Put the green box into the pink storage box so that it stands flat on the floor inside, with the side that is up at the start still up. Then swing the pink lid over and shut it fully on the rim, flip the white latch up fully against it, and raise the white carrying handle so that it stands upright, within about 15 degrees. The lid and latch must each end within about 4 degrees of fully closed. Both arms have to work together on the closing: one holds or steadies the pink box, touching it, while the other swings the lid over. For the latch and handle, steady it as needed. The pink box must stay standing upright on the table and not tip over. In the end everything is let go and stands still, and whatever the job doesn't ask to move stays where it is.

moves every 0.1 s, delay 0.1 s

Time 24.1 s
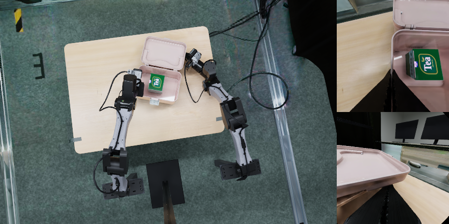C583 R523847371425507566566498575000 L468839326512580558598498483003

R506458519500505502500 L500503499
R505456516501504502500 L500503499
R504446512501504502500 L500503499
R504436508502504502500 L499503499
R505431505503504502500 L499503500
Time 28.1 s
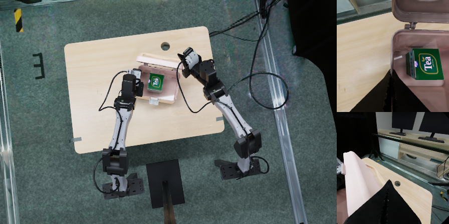C583 R518796348436532570574499568000 L467838327511580559598500483003

R503506504 L501502499
R503506504 L501502499
R503505503 L500502499
R502505503 L500502499
R501505503 L501502499
R500505502 L501502499
R500505502 L500502499
R500505502 L500502499
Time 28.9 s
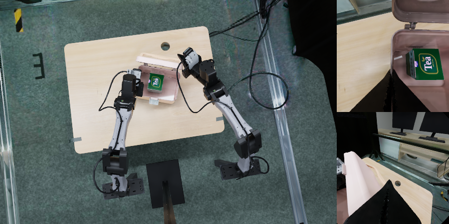C583 R517796348436532569573499568000 L467838327511580559598500482003

R500505502
R499505502 L500502499
R500505502 L500502499
R500504502 L500502499
R500504502 L501502499
R500504502 L500502499
R500504502 L500501500500500500528
R500504502 L500500500500500500528
R500503502 L500483496500498496517
R501500502 L500462493502496492500
R501499501 L500456490501495490500
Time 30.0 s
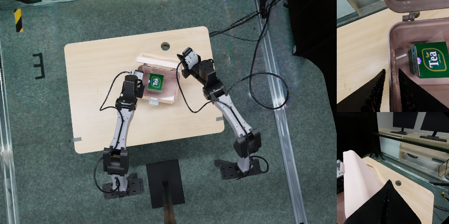C583 R517797348435533569573499569000 L467841325506582557597509477030

R501498501 L499443486502494490500
R501499501 L499430484503494488500
R501499501 L500425487506493487500
R501499501 L501427481512495485493
R501499501 L502434473516496483493
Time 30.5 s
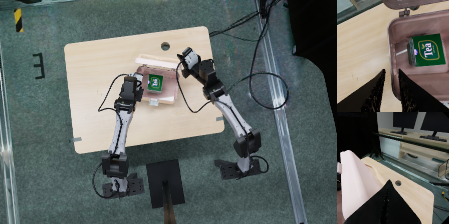C583 R517797348435533569573499569000 L465833318504585552596511475027

L503446463519498482489
L505452467522499480492
R501499501 L510459477526501478490
L513463485529502477494
L519470495530503477500
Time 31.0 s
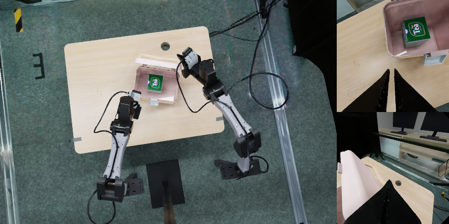C583 R517797348435533569573499569000 L464834296509581558595510471010

L523474504531503476500
L526474512531503476500
L529474515531504476500
L530469518531504476500
L532466519531505476500
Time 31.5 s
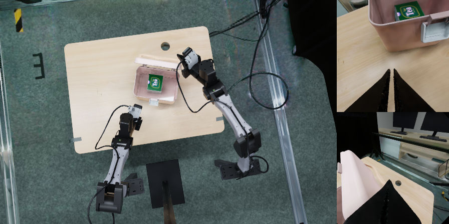C583 R517797348435533569573499569000 L467848289517570569594509467010

L531465520530505476500
L529468519527505477500
L528474516525506477500
L529475515525506477500
L529474515525506476500
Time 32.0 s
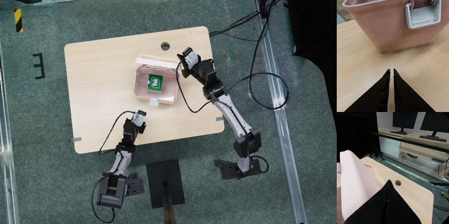C583 R517797348436533569573499569000 L473857288525557578593510464010

L529470516525507476500
L531463521525506476490
L533460524524506477490
L536459529521506477500
L536461532518505478500
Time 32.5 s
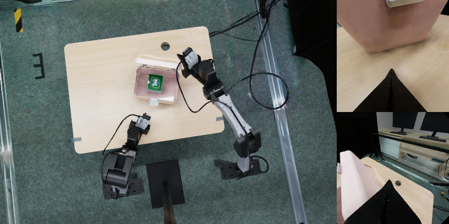C583 R517797348435533569573499569000 L480862290532544584590512459000

L529462529514503479500
L521462523510502480500
L515461525508501480500
L516460532507501480500
R497498485497500497500 L517459538507501480500
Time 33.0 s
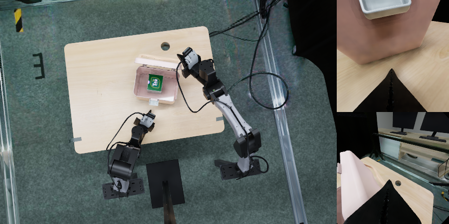C583 R517797348435533569573499569000 L486861295536537586589514457000

R494497470494500494500 L517463537504501481500
R497497471493501494500 L515470527502501482500
R494497458493500494500 L512474519501502482500
R494496450493499494500 L511476513501502482500
R495497454494499495500 L510475512501502482500
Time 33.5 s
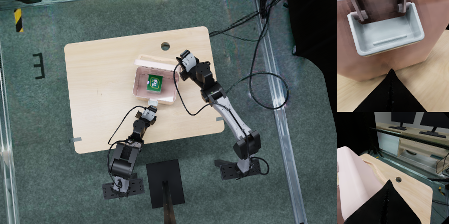C583 R516799343440540569575498566000 L487859302536535587589514458000

R493503451493498495500 L510472514503501482500
R494511451492499495500 L511470515503501481500
R498514458492499495500 L510472513503501482500
R498519457492499495500 L510474510503502484500
R499522457492500495500 L509478507503502485500
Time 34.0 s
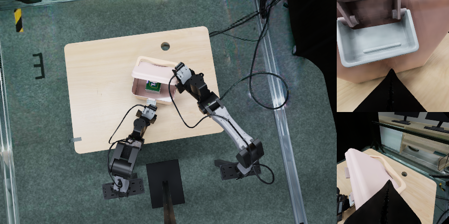C583 R511802329440546566573497568000 L488857304536534587590511459000

R502518464493500495500 L509478507503503486500
R500519465493501495500 L508480506503502487500
R501522466493501495500 L505483506502501490500
R505520470494501496500 L502487504502500492500
R504522472494501496500 L499491503501499495500
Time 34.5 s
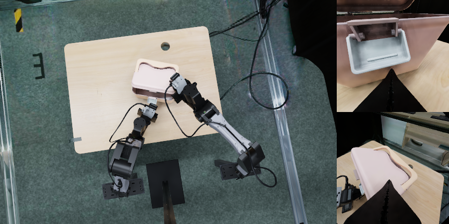C583 R508812318443555562572498569000 L491854305542529586590502456000

R505518477495501496500 L498494503501499497500
R505514479496501497500 L497496503
R504512481497501497500 L497497503
R504511484497501498500 L498498502
R504509487 L498499501
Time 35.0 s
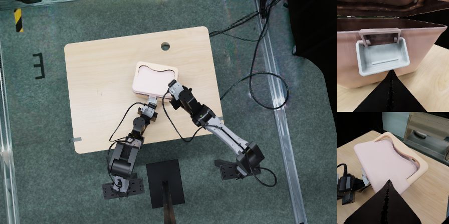C583 R508821313446561559573498569000 L491852306543527586590499456000

R504506489 L498500501
R503506490499501499500 L498500501
R502506491 L498500501
R501507492 L498500501
R502511492498500499500
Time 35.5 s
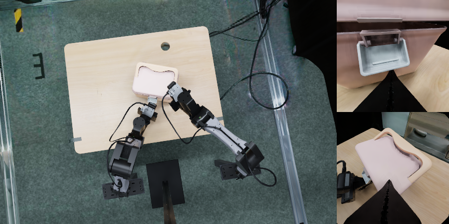C583 R508823312447561559573498568000 L491852306543527586590499456000

R503512493498500498500 L499500501
R503512493498500498500
R503511493497500498500
R503512492497500498500
R503512492497500498500
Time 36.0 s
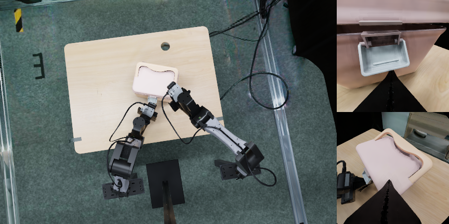C583 R508823312447560559573498568000 L491852306543527586590499456000

R503512492497500498500
R503510493498500498500
R502506495
R503506495
R503506495498500498500
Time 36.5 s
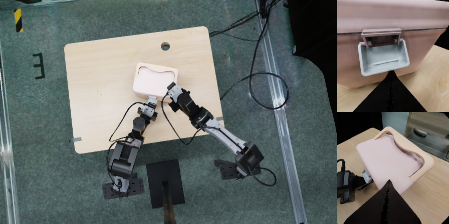C583 R507824312447560559573498568000 L491852306543527586590499456000

R503506495497500498500
R504506495497500498500
R503506495497499498500
R504506495498499497500
R503506495498499497500
R503506495498499498500
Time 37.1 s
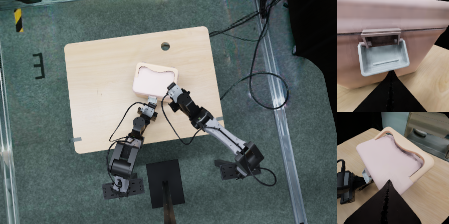C583 R508824311447560559574498568000 L491852306543527586590500456000

R503505496498499498500
R503505497498500498500
R502505498
R502504499
R501504499
R501504499
R501504499
R501504499
R501504499
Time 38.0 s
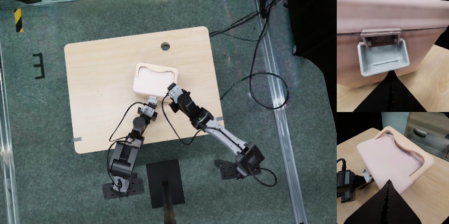C583 R508824311447560559574498568000 L491852306542527586590500456000

R501504499 L495494497
R501504499 L490488494500499500500
R501504499 L489480490
R501504499 L490477485
R501504499 L493480481
R501504499 L495477482
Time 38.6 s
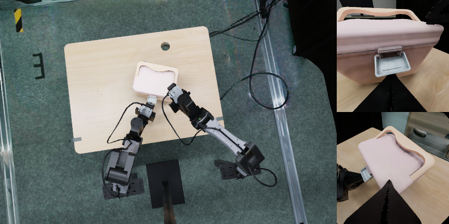C583 R508824311447561559574498568000 L488842305541525588591501458000

R501504499 L497480484
R501503499 L497490484494501501500
R501503499 L498496487493501502500
R501504499 L500500491493501502500
R501504499 L501506495493501502500
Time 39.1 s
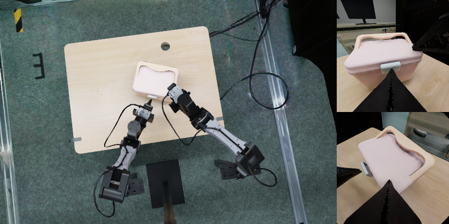C583 R508824311447561559574498568000 L487829301541523589591501458000

R501504499 L502508499494501501500
R500504499 L503508502496501501500
R501504499 L503507505497502500500
R500503499 L503507505
R501503499 L504509506
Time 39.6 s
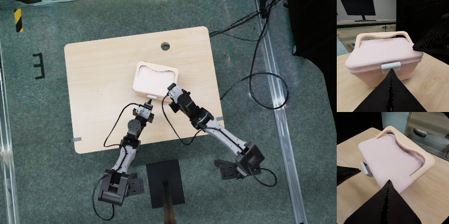C583 R508824311447561559574498568000 L487828303540525588591501458000

R500503499 L503514507497501500500
R500503499 L503517506496501501500
R500504499 L503518504496501501500
R500503499 L503517502496502501500
R500503499 L503517501496502500500
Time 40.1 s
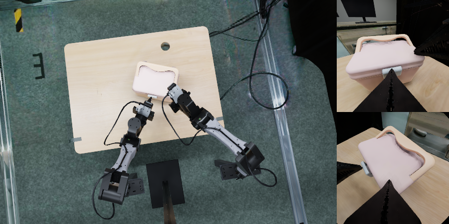C583 R508824311447561559574498568000 L487827304540524588591501459000

R500504499 L503517501496502500500
R500504499 L502518501496501500500
R500503499 L502514501497501500500
R500503499 L502506500
R500504499
R500504499
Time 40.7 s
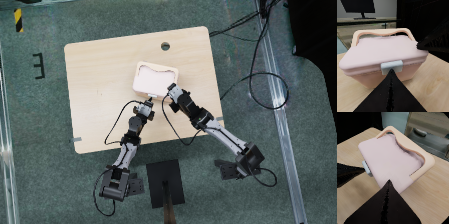C583 R508824311447561559574498568000 L487831305540528587591501458000

R500504499
R500504499
R500504499
R500504499 L501498500
R500503499 L501498500
R500504499
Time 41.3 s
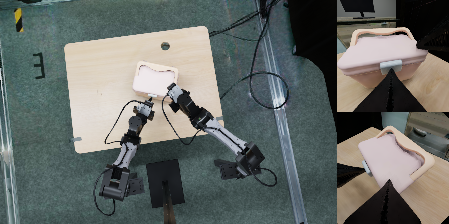C583 R508824311447561559574498568000 L488832305540528587591500458000

R500503499
R500504499
R502493499 L499493494
R504483499 L498488488
R508475500 L495480488498501501500
R511467503502500502500 L492474488495502503500
R516469511507499507500 L489475492490503505500
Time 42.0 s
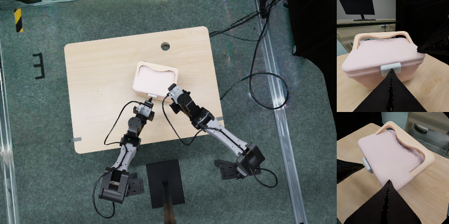C583 R511824308451567556574498568000 L487827303541526587590500457000

R518471517512499511500 L489476497487504506500
R522472527517499516500 L491482501484505508500
R518464535523498521500 L492489500482505509500
R510452541528497525500 L494500509480506510500
R505444543532496527500 L495511517479506511500
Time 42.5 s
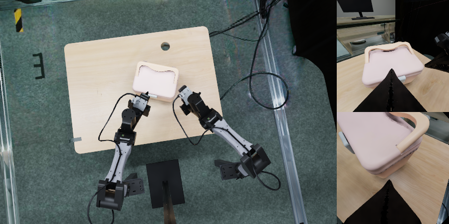C583 R526836309453569554575500566000 L483811309542535584589501454000

R495436538530496525500 L497522511481505509500
R488432531528496521500 L499532497483504507500
R482429526526496518500 L500529485486503505500
R484434522523496516500 L500518488491502504500
R490442526524497517500 L499518498491502505500
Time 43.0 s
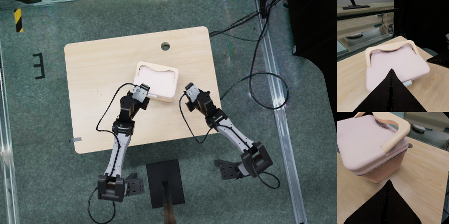C583 R527835314446560559575502566000 L482814314543547578588500452000

R494447531525497518500 L499520506490503506500
R496455536525498518500 L499524507491502505500
R495462536524499517500 L498526501493502503500
R491469534522498515500 L498526495494501502500
R490476527518498512500 L499521494495501502500
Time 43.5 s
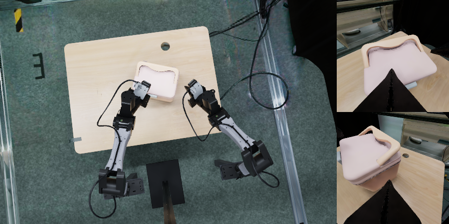C583 R527830320439545565574502567000 L482819317542552574587501450000

R492478525517499511500 L499523494495501502500
R493475524517499511500 L499524494496501502500
R494476524517499511500 L499525494496501501500
R495479524515500510500 L499524495497500501500
R495479523515500510500 L499522496
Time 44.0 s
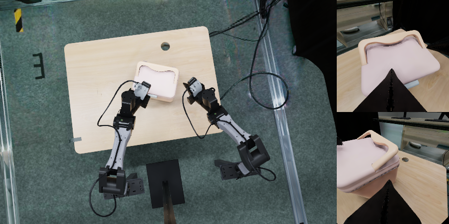C583 R526832324437540567573502568000 L482823317542554573587500450000

R495479523515500510500 L499520496
R496476521515500509500 L499517496
R496474518514500509500 L499514496
R496471516514499509500 L499513496
R496472516513499508500 L499513496497500501500
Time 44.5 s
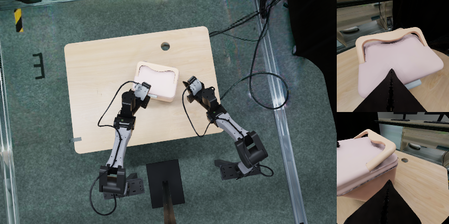C583 R526833326437538567573502568000 L482825317542553573587500450000

R497473515513500508500 L499514495497500501500
R497474515513500508500 L499514495497500501500
R496474514512500507500 L499513495497500501500
R496474512511500507500 L499513495496500501500
R495474509511500506500 L499513495495500502500
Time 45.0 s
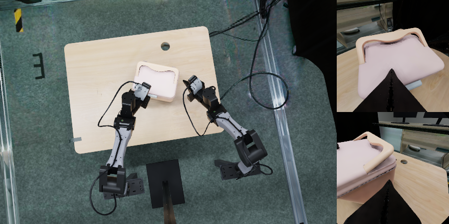C583 R526833328436535568573501568000 L482825317543552574586501450000

R495474508510500506500 L498512495495500502500
R496478507508500504500 L498512495495500501500
R497484505506500503500 L499512495495500501500
R498490503504500502500 L499512495495500501500
R499496501 L499512495495500501500
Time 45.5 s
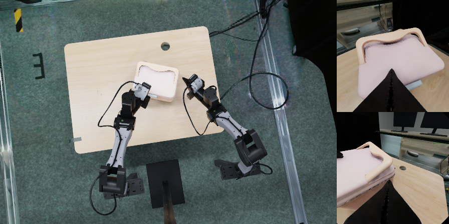C583 R525826330434526571573499568000 L482825317543552574586501450000

L499511495495500501500
R500502500 L499510496496500501500
R500503500 L499510496496500501500
R500502500 L499510496496500501500
L499510496496500501500
L499510496496500501500
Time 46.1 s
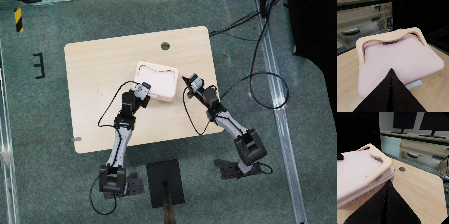C583 R525826330434525571573499568000 L482825317543552574586502449000

L499510496496500501500
R496500505 L499510496496500500500
R491500510 L499510496496500500500
R488501514 L499510496496499500500
R487505513497500499500 L499510496496500500500
R487508511496500498500 L499510496496500500500
R487509510496500498500 L499510496496500500500
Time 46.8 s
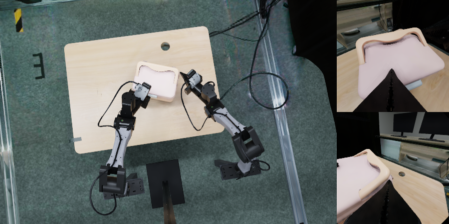C583 R521823337434522572573498568000 L482825317543552574586502449000

R488503505496500498500 L499510496496499500500
R487498499496501497500 L499510496496500500500
R487490491496501498500 L499510496496500500500
R487484486496500498500 L499510496496500500500
R487481479497499498500 L499510496496499500500
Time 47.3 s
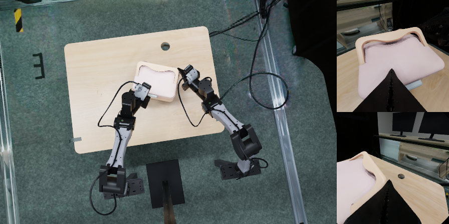C583 R519822340436524573575498567000 L482825317543552574586502449000

R486475473498498499500 L499510496496499500500
R485471467 L499510496496500500500
R483471464499496501500 L499510496496500500500
R483477462498496501500 L499510496496500500500
R485485461497497500500 L499510496496499501500
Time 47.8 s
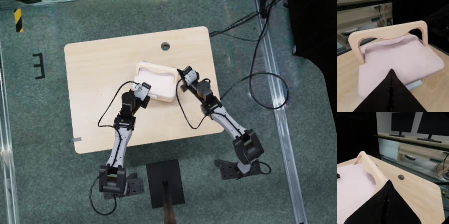C583 R516813335436523573575497566000 L482825317543552574586502449000

R490495468496498499500 L499510496496499501500
R496501476496499499500 L499510496496499501500
R502502485496501499500 L499510496496499501500
R504501487496501500500 L499510496496499501500
R514499486497501500500 L499510496496499501500
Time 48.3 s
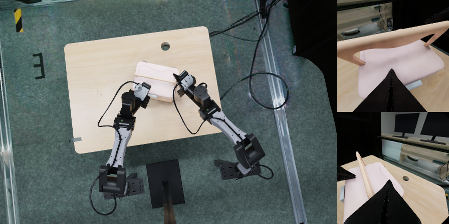C583 R513812330434524571573497568000 L482825317543552574586502449000

R525499486497501500500 L499510496496499501500
R534492480498501500514 L498499496496499501500
R536483476499500501510 L497488496496499501500
R533482478500500501507 L497484496496499501500
R530481475500499501512 L497476497497499500500
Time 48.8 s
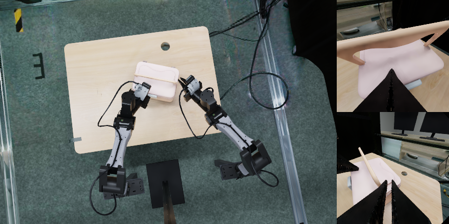C583 R523810323435526572574498567011 L482825317543554572586500449000

R529486471499498501513 L496467499
R532491467498498499507 L496459500
R533489465498499499515 L488453498504500499514
R532487465499499499514 L481447496507500499510
R532489465498499499507 L477442495510500499507
